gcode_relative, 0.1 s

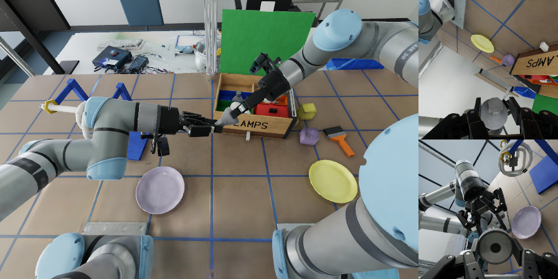R 356 -59 342, -48 81 -33, 57 1 -82, 55. L 329 -10 326, 13 -93 -35, 83 29 -47, 47. Camera 1 -5 750, 55 3 -83, 1 -100 -2

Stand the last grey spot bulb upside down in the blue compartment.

T1 G91 G1 X0.0 Y0.0 Z0.0 A0.0 B0.0 C0.0 S14.8
T2 G91 G1 X0.0 Y4.9 Z2.7 A0.0 B0.0 C0.0 S46.0
